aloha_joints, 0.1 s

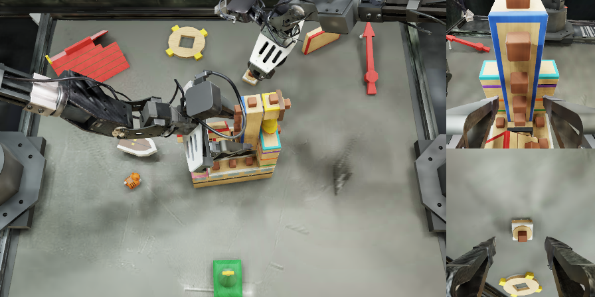R joints -32 19 9 -1 48 1, 243 -71 65, 11 21 -97, -86 52 1, 53. L joints 4 5 40 -8 -18 9, 56 -22 142, 12 -89 -43, -99 -13 -1, 50. Camera -267 12 839, 38 0 -92, 1 -100 0
[0.070, 0.081, 0.697, -0.141, -0.320, 0.151, 0.92, -0.559, 0.330, 0.163, -0.026, 0.834, 0.015, 0.97]

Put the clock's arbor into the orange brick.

[0.071, 0.081, 0.697, -0.141, -0.320, 0.151, 0.92, -0.550, 0.333, 0.147, -0.035, 0.829, 0.014, 0.99]
